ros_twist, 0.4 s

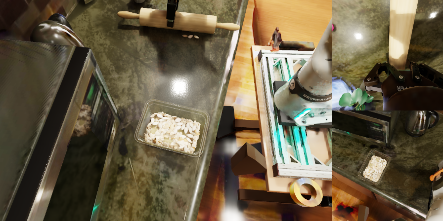R 450 -224 36, 8 14 -99, 7 99 14, 59. Camera 412 429 606, 5 -46 -89, -100 -8 -1

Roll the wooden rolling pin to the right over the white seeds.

twist: {linear: {x: 0.005, y: -0.023, z: -0.007}, angular: {x: 0.70, y: -0.05, z: -0.01}}
gripper: {position: 0.020}
